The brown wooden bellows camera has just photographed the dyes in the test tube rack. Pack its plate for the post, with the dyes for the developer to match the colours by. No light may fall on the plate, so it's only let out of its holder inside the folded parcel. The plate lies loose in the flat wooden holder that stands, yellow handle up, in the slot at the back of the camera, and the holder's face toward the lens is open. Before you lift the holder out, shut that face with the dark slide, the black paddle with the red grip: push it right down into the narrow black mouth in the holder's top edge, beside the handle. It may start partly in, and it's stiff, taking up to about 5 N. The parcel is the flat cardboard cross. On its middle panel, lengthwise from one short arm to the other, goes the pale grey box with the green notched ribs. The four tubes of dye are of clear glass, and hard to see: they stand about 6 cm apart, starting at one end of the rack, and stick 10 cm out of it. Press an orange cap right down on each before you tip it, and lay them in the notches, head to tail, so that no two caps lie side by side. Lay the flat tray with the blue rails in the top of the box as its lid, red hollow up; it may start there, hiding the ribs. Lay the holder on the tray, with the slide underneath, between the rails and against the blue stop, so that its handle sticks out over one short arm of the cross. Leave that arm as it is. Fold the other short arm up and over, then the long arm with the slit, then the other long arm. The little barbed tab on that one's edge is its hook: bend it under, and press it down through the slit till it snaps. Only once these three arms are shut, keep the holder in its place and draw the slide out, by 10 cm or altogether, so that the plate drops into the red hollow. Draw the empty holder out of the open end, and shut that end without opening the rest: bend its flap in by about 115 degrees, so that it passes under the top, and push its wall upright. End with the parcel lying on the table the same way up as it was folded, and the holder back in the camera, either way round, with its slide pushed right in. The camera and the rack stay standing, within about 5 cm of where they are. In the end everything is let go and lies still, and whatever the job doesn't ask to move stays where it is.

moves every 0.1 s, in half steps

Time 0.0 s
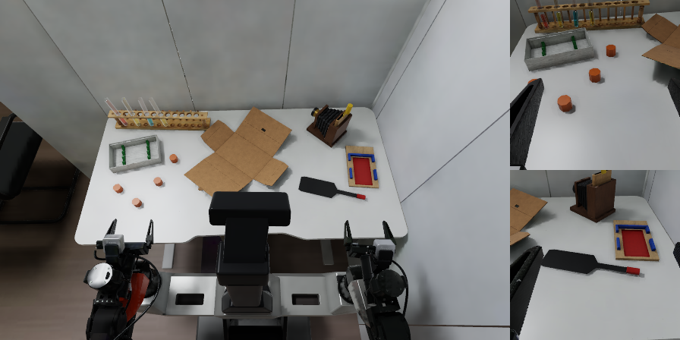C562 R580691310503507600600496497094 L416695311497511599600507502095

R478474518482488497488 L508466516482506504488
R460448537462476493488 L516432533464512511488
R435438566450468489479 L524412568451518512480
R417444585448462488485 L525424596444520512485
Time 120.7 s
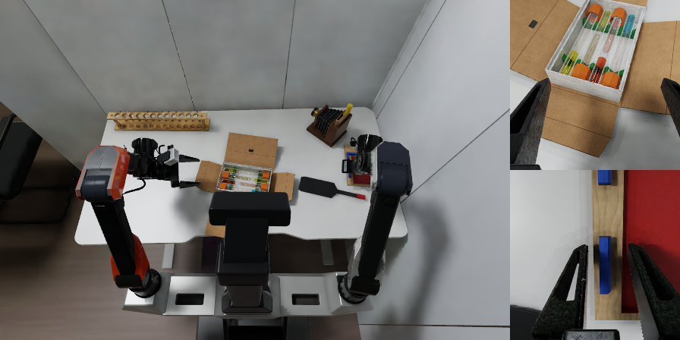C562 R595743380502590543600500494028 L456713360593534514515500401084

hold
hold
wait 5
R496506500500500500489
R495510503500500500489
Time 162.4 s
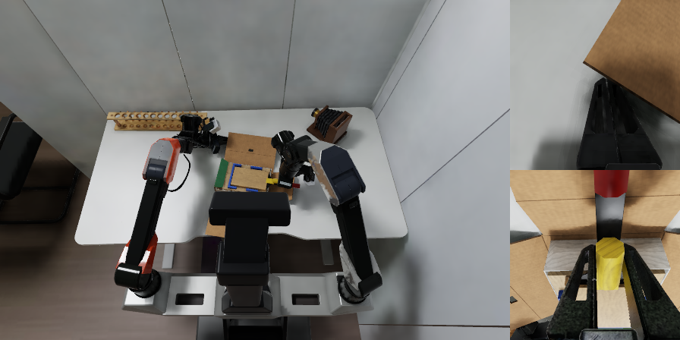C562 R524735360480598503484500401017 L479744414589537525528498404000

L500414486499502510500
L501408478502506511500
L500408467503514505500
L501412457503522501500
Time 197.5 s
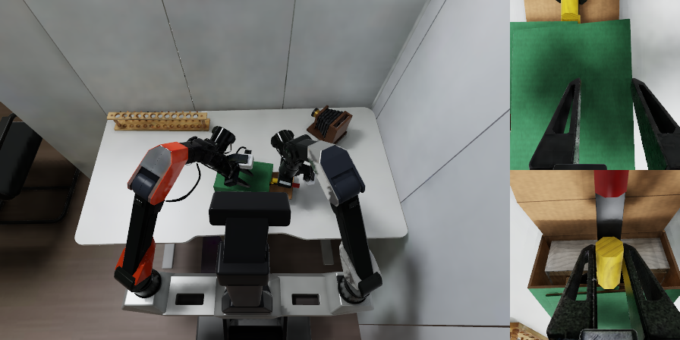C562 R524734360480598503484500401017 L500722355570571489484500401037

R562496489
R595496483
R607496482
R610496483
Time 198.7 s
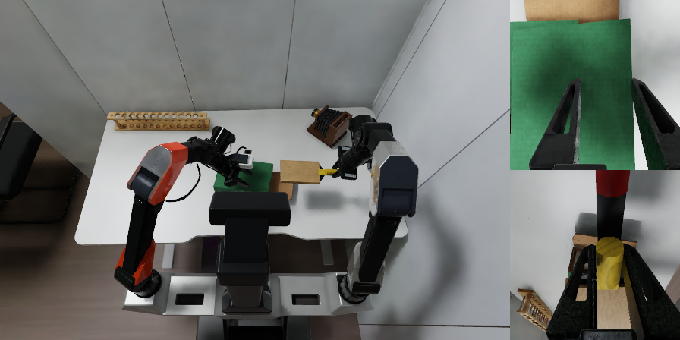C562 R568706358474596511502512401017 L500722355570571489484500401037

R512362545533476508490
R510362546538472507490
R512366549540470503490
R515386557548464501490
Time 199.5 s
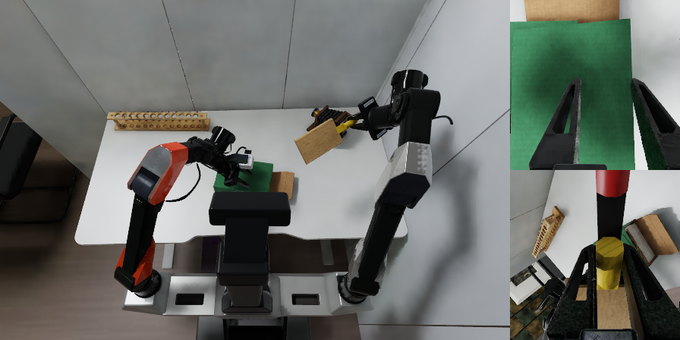C562 R573667379457576549551565444017 L500722355570571489484500401037

R519480557556460488490
R517490553554462485490
R516496551555462482490
R516498551554464480490
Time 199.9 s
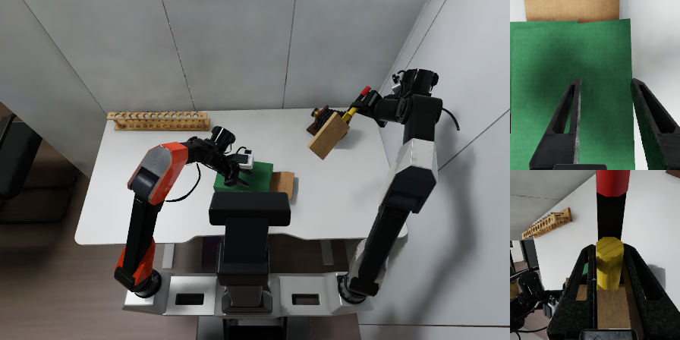C562 R576665390449559563570571491017 L500722355570571489484500401037

R516502551554466478490
R516500551555468475490
R515502550555468475490
R515502550554468473490
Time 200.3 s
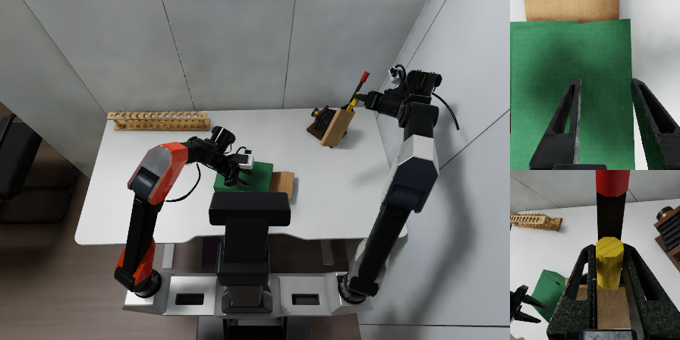C562 R579664401442542570579550535017 L500722355570571489484500401037

R516504551554470473490
R516502551555472470490
R516504551556474469490
R515502550555474468490
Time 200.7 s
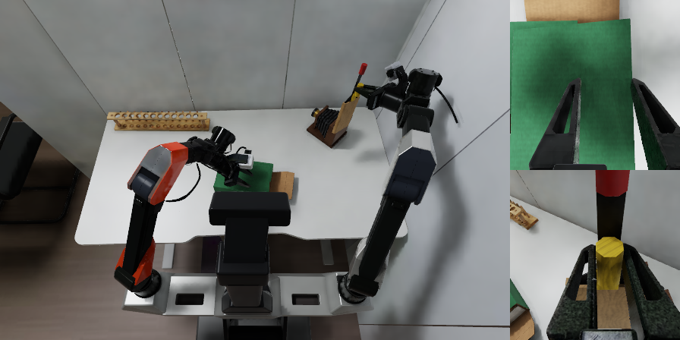C562 R582664411435528571576512564017 L500722355570571489484500401037

R515502550557476467490
R507520533543484475490
R497542514530490484490
R491532501512494493490
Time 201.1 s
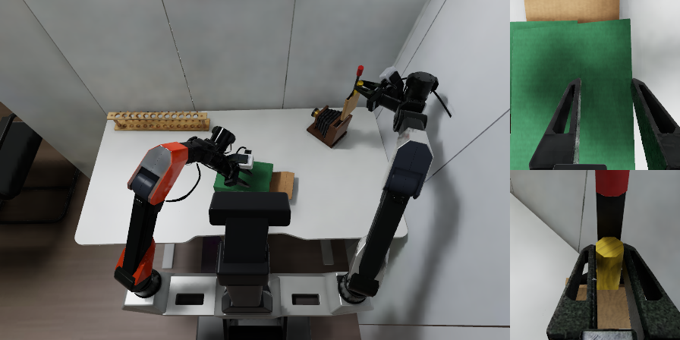C562 R584669416432519571569481570017 L500722355570571489484500401037

R492514498
R490494499
R490490499
R490492499
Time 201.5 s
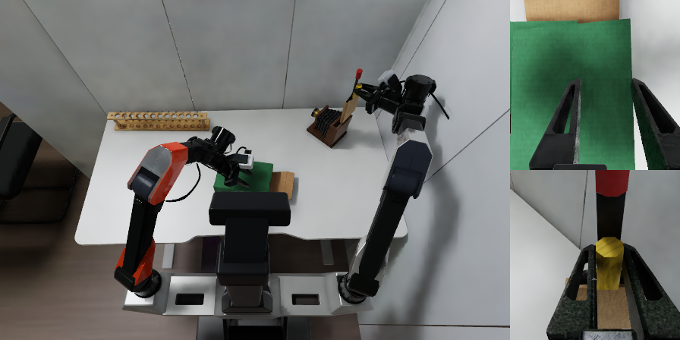C562 R584671416432520571568482571017 L500722355570571489484500401037

R490492499
R493494500
R497496499
hold
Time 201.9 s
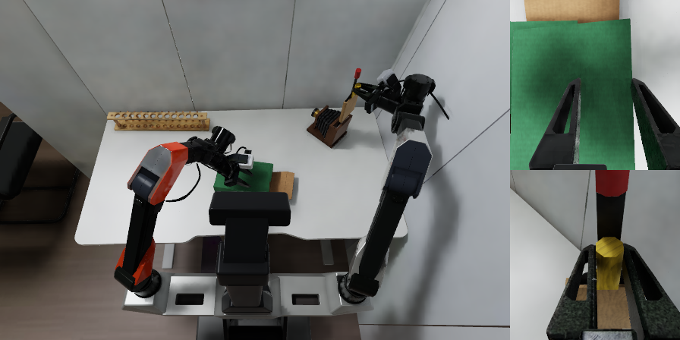C562 R583670416432519570568481571017 L500722355570571489484500401037

hold
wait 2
R495510496503498501490
R490520492
R488528489
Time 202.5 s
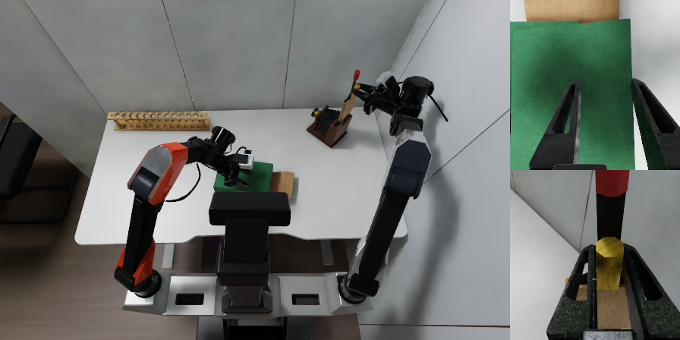C562 R582671415431518570567478571017 L500722355570571489484500401037

R491526489
R492520491
R492520491
R490518488
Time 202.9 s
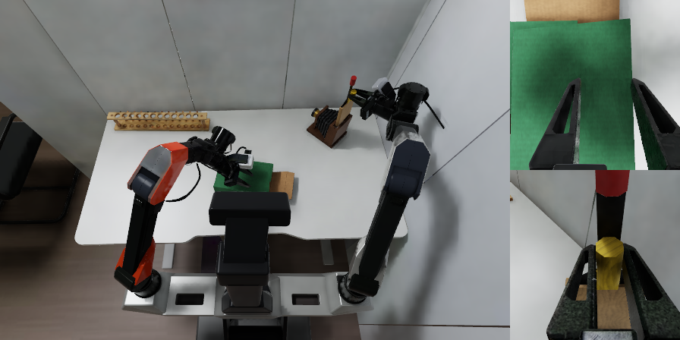C562 R580675413430518569566478572017 L500722355570571489484500401037

R487516487495500503490
R502510503489500509490
R517508520483500515490
R526520526480500517490
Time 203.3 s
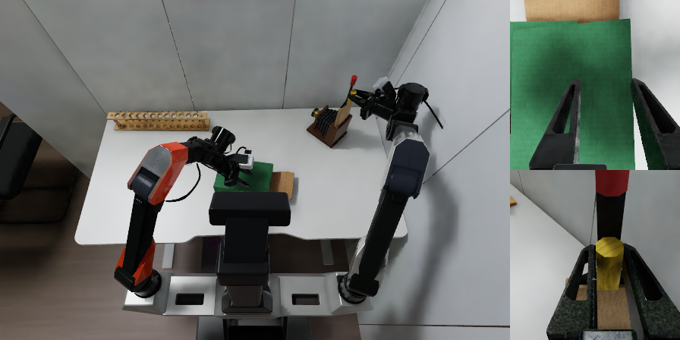C562 R581676415430518569568487572017 L500722355570571489484500401037

R525528525483500515490
R517526515488500510490
R513528509492500505490
R510528505493500504490
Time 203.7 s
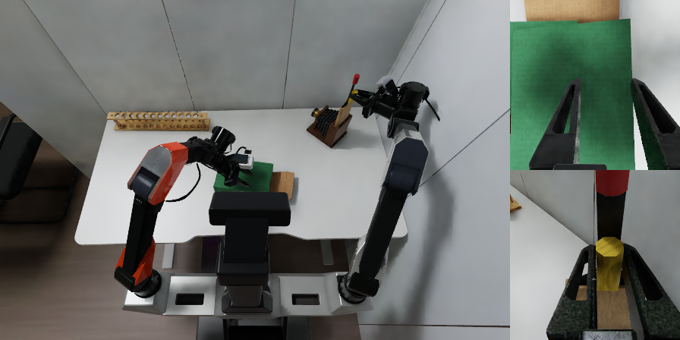C562 R583678418428517567568494573017 L500722355570571489484500401037

R509528504493502504490
R508532505493502504490
R508528505493502504490
R508524505495500503490
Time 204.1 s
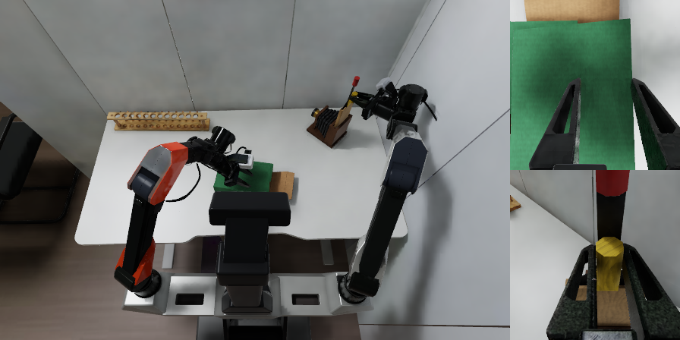C562 R584682419428518567568497573017 L500722355570571489484500401037

R507524503
R506520501
R506514501
R506512501
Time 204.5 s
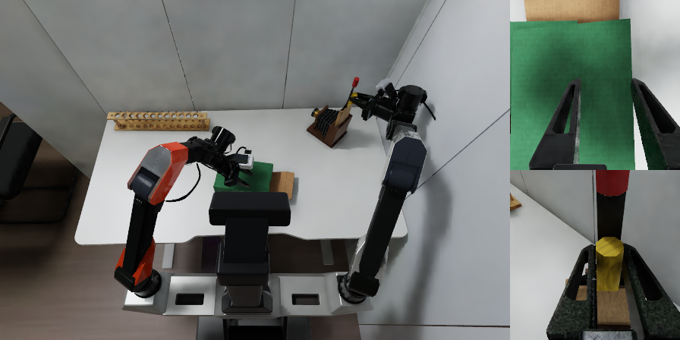C562 R584683419428517567568497574017 L500722355570571489484500401037

R506512501
R506512501
R504512500495502503490
R504512500
R504508500
hold
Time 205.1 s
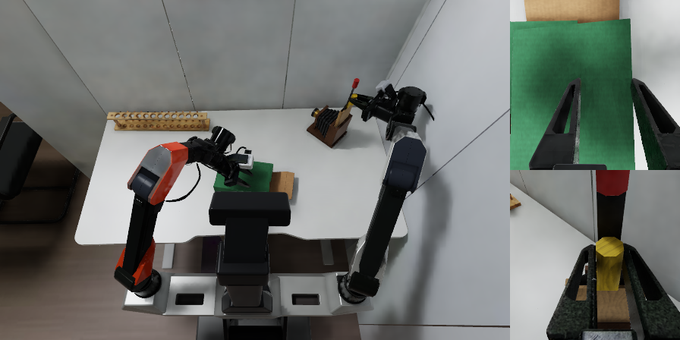C562 R585685419428518567568499573017 L500722355570571489484500401037

hold
R502528499
R502556499
R500556500
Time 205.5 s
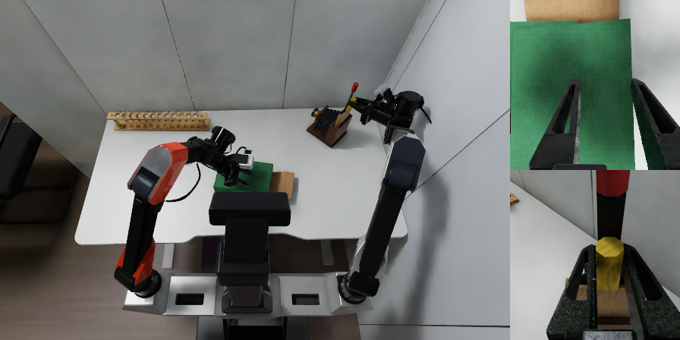C562 R585690419428517567568499573017 L500722355570571489484500401037

R498552501
R497546502
R498552501
R498548501
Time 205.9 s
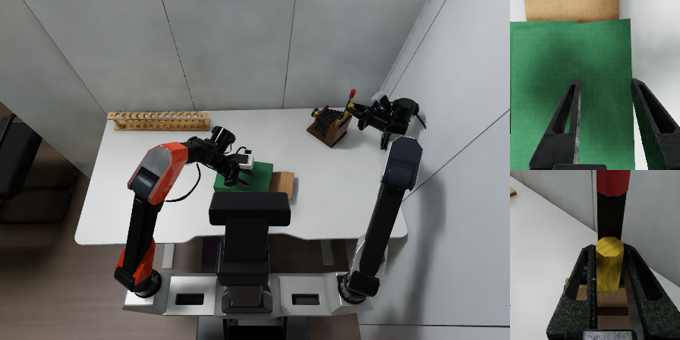C562 R585696419428517567568498574017 L500722355570571489484500401037

R497536499
R497530499
R497530499
R497536499
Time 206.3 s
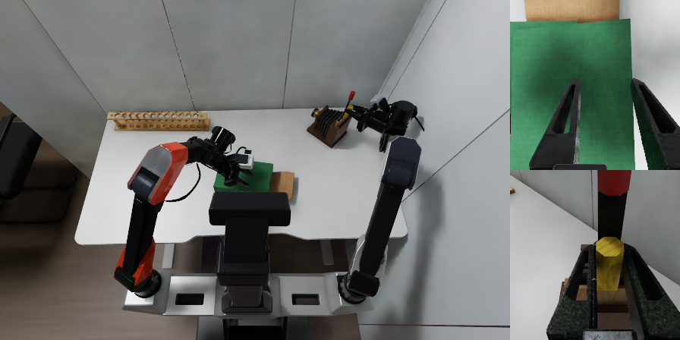C562 R585699419428516567568497574017 L500722355570571489484500401037

R497542499
R497546499493500500490
R497548499491502501490
R497548499491502501490
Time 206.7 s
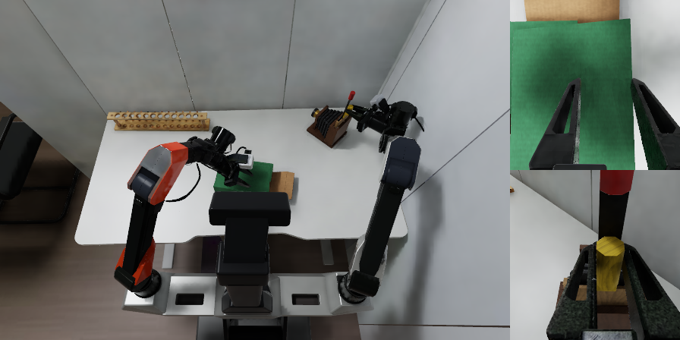C562 R585699419428515567567495574017 L500722355570571489484500401037

R497548499489502502490
R497548499489502502490
R497548499489502502490
R497548499489502502490
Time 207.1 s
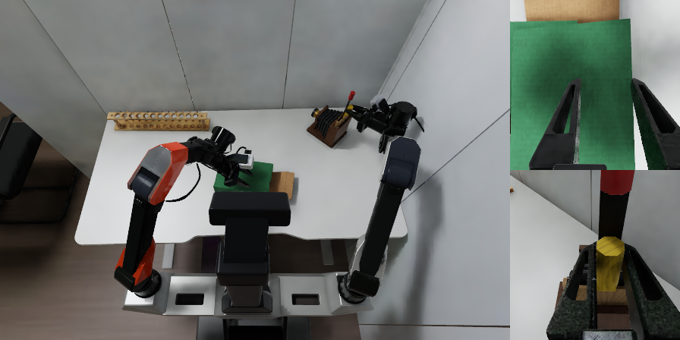C562 R585699419428515567567495574017 L500722355570571489484500401037

R497548499489502502490
R497548499489502502490
R497548499489500502490
R498524501494500501490 L514490489504480514494
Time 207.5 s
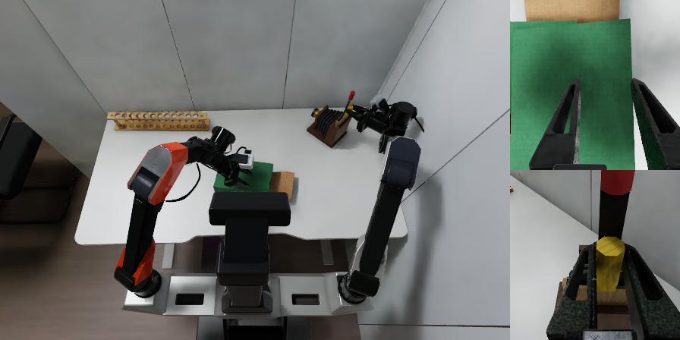C562 R585699419428515567567494574017 L500722355570571489484500401037

R500500500500500500490 L527482479510460527494
R500502500500500500524 L546468460518452517489
R497506499498500501524 L552464455526446507491
R522494475499500498519 L546484452525442498488
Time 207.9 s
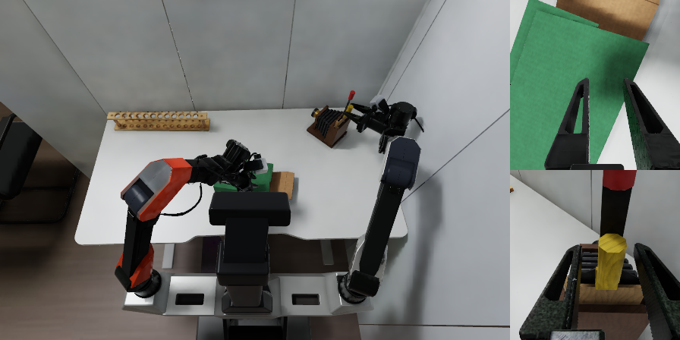C562 R585700418427516567567495574038 L506720353554580527531512406023

R546480450 L546498450522444491492
R529496425497498495505 L540522451521446484489
R490526412494494490505 L540540451522448479492
R442556411486488490507 L537562453518450472493
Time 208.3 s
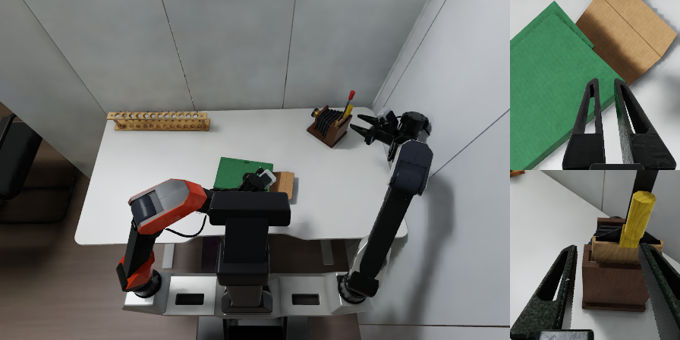C562 R588702404427521565565492576045 L513721348545563563571517432010

R426566416485486488505 L535578454515454467500
R417568420484482486507 L530584458511460465491
R418568419484480486505 L527586460510464463494
R419566421486478485507 L515562472505482482500
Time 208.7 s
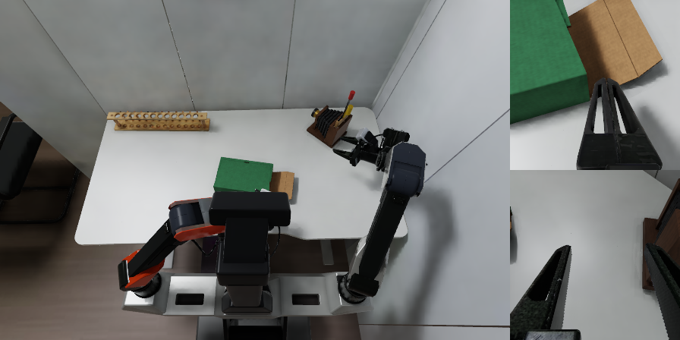C562 R574716388422534553554493584053 L518732342538545581591499458000

R421568420485476483505 L506542480
R421568420485474483508 L501514494
R421566420486472485505
R420568418486468485507
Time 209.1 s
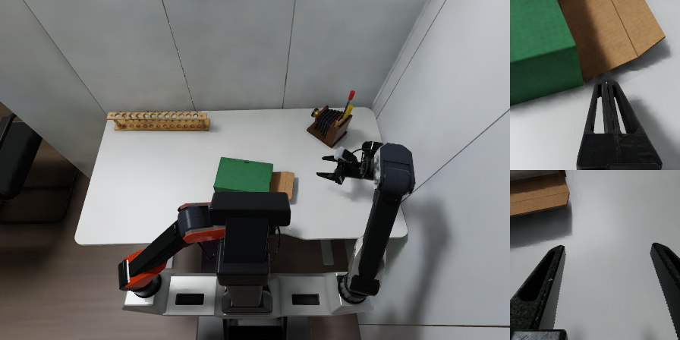C562 R560729372419548535537494593062 L518736341537546581591500458000

R420568418488466484505
R427564425487468487507
R435558430488468489500
R463534460494482494500
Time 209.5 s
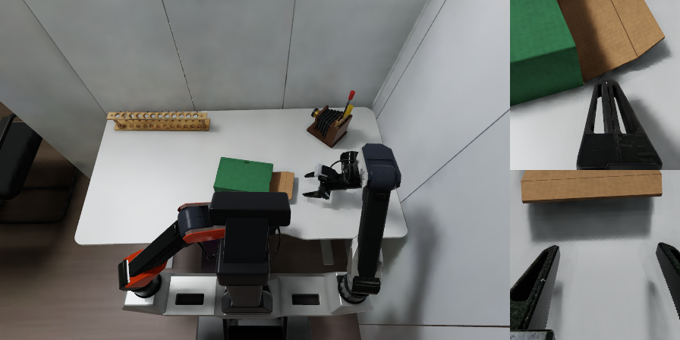C562 R547741359419556515517499599070 L518736341537546581591500458000

R483512485497494499500
hold
hold
hold
L509510518
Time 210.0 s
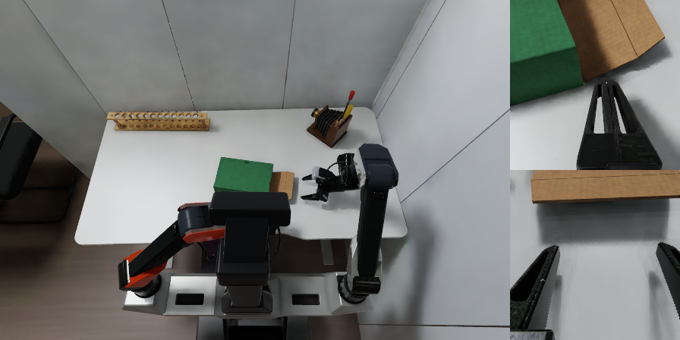C562 R546742358419557513516499599070 L519736341537546581591501458000

L517520539500498500500
R481504503 L518530548
R461508506499498498500 L516536544
R449506501 L508526524
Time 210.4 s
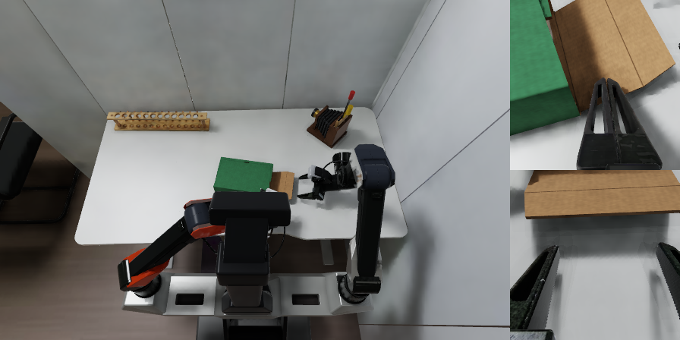C562 R541742359419557513516500599070 L522739348537545581591500459000

R451504500 L501516509
R467490500 L500508500
R481474500
R494478501
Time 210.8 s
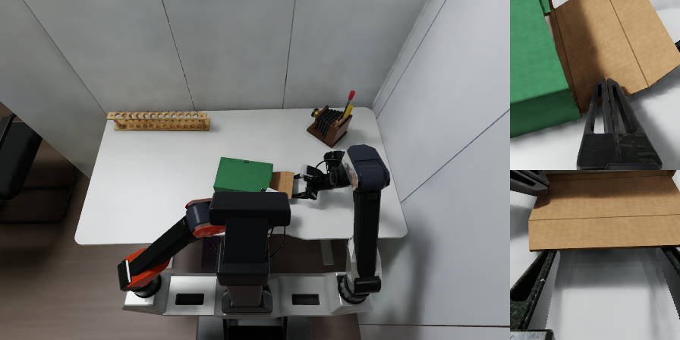C562 R536740359419558512515500599070 L522741349536545581591500459000

R492478503
R489478502
R489476502
R492484503
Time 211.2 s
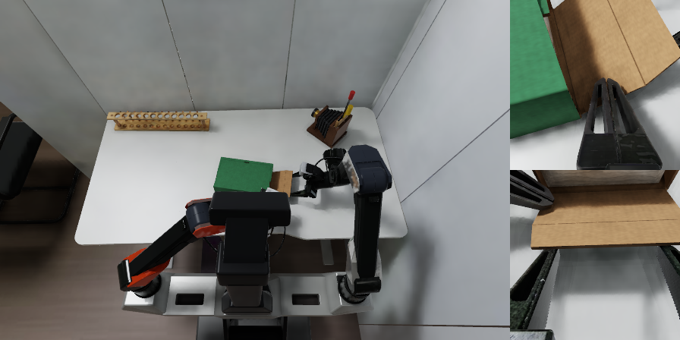C562 R535737359420558513515500599070 L522741349537545581591500459000

R489486502
R488486503
R485482502
R485482502
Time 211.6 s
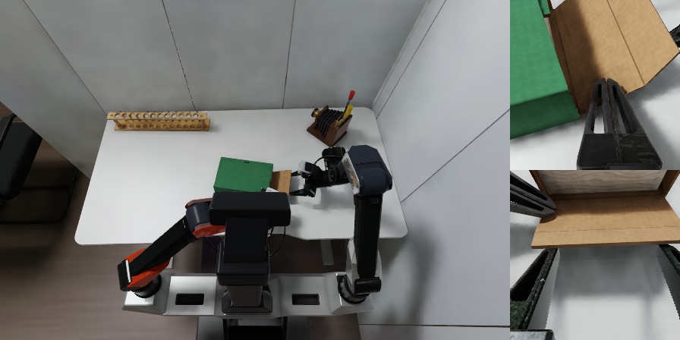C562 R534736359420559513516501599070 L522740349537545581591500459000

R485482502
R489486502
R492490503
R494492501
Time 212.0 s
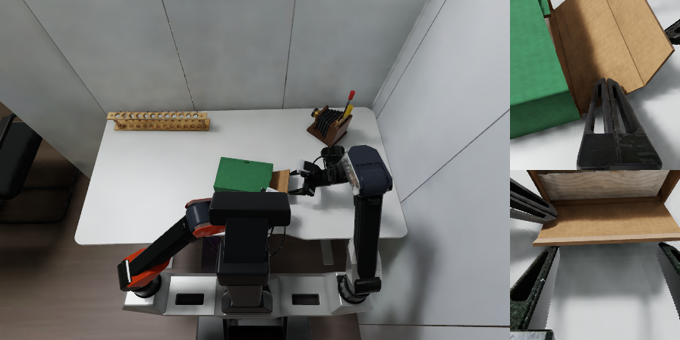C562 R533735359420559513516501599070 L522740349537545581591500459000

R494492501
R494492501
R494492501
R496494500
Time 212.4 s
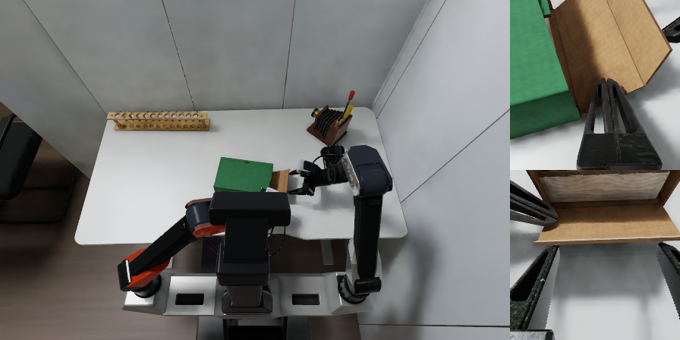C562 R533734359420558512515500599070 L522740349537545581591500459000

R497498499
hold
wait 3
R493498500500498500500
R487496501
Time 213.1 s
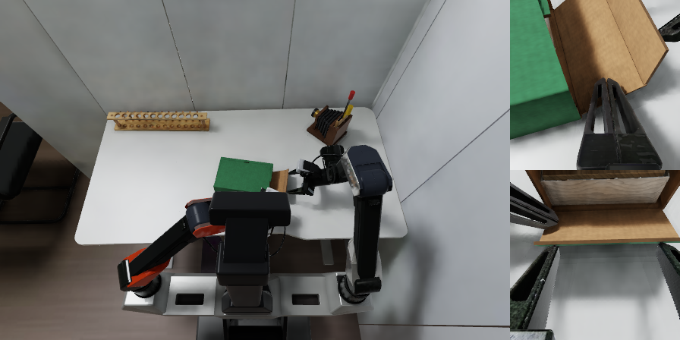C562 R532733360419558512515500599070 L522740349537545581591500459000

R484494501
R484496501
R483498503
R483500503
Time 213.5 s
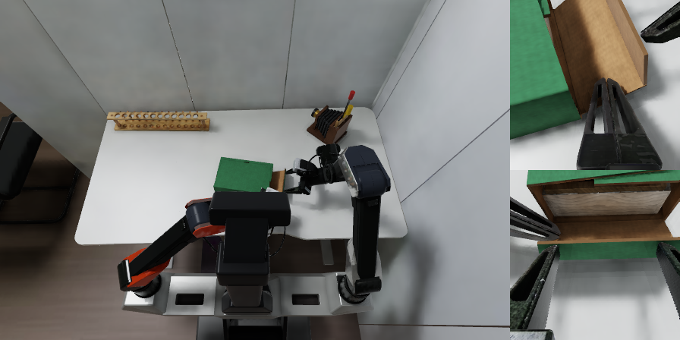C562 R529733360419558512515501599070 L522740349537545581591500459000

R488502503
R494504501
R498504501
R502504499
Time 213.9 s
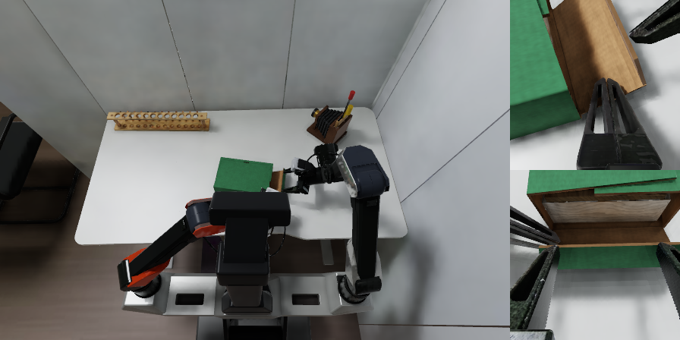C562 R528732360419557512514500599070 L522741349537545581591500459000

R502506499
R502506499
R502504499
hold
R504496500
R509488499
R512500500
R514514503501500502500 L500496500
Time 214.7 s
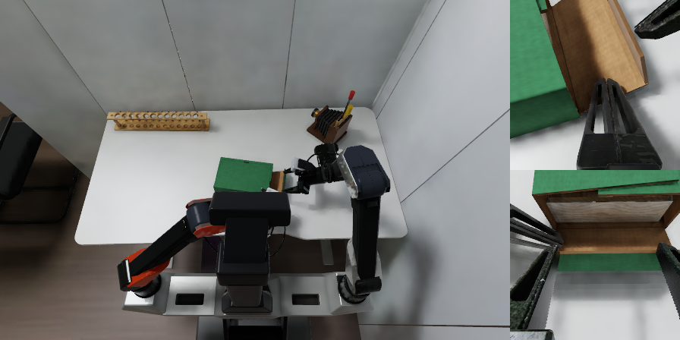C562 R528732360419557511513499599070 L522741349537546581591500459000

R513516501 L501494502
R507512503 L501494502
R499508503 L501494502
R494508501 L501494502
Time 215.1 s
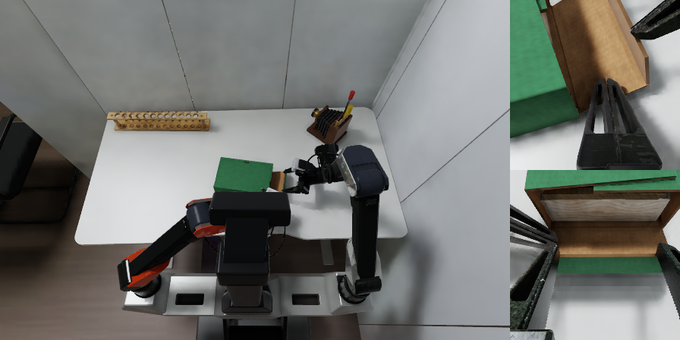C562 R528733361418556511513499599070 L522741349537546581591500459000

R491510501 L501494502
R488510500 L501496502
R491510501
R491510501
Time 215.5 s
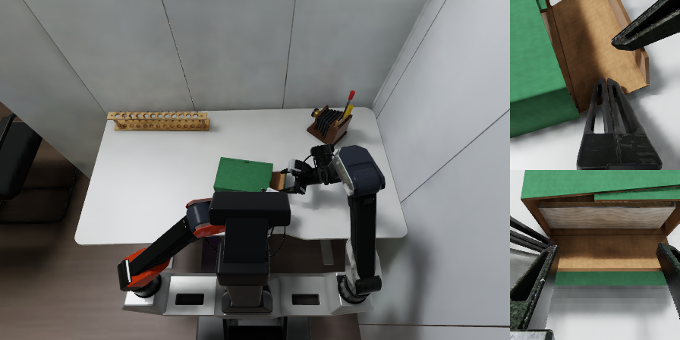C562 R525734361418556511513499599070 L522741349537546581591500459000

R498508501
R502504499
R504502500
R503502501
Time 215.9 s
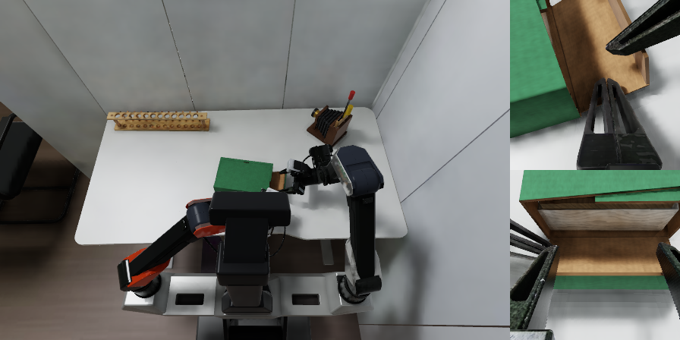C562 R524735361418556511512499599070 L522741349537546581591500459000

R506502501
R506502501
R504502502
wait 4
R518488498
R531474497
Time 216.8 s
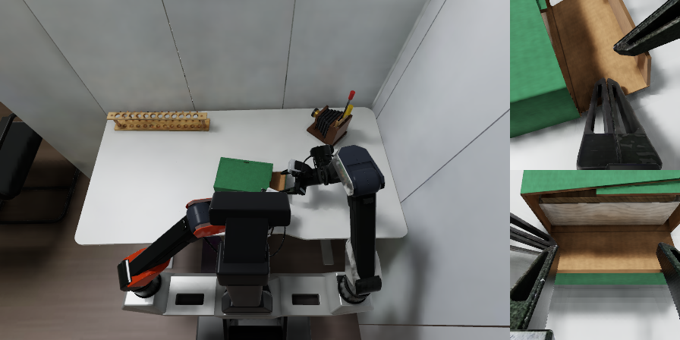C562 R526735360419557510513500599070 L522741349537546581591500459000

R535478499
R527488502
R516496499
R507502500
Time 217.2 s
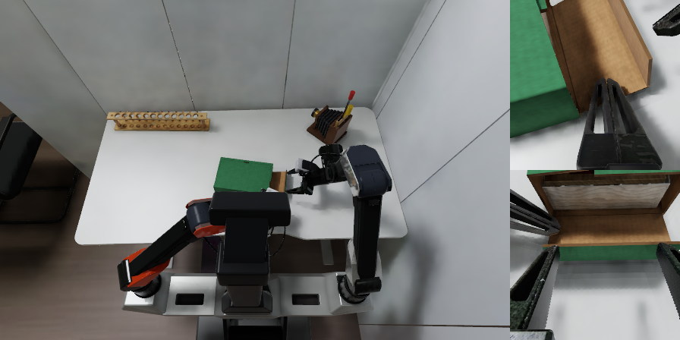C562 R531733360419558511514500599070 L522741349537546581591500459000

R503508501
R503514501
R503514501
R503514501
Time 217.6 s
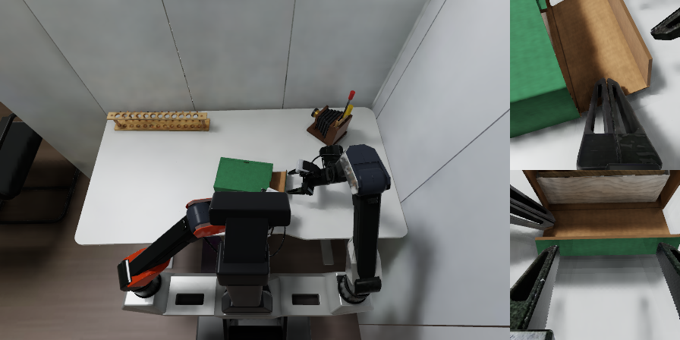C562 R532735360419557512514499599070 L522741349537546581591500459000

R502510499
R500504500
hold
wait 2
R493500500
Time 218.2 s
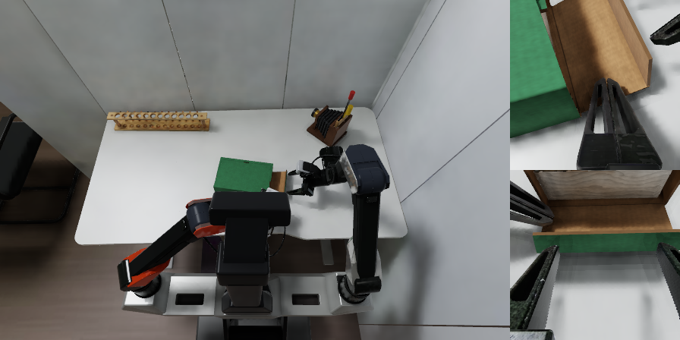C562 R532736360419557511514500599070 L522741349537546581591500459000

R486502500
R483496499
R481490496
R480486498
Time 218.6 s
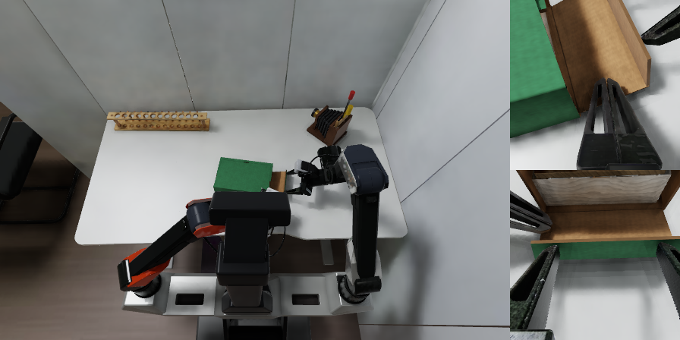C562 R531736361419557512515500599070 L522741349537546581591500459000

R477484498
R477492498
R476498499
R480500498
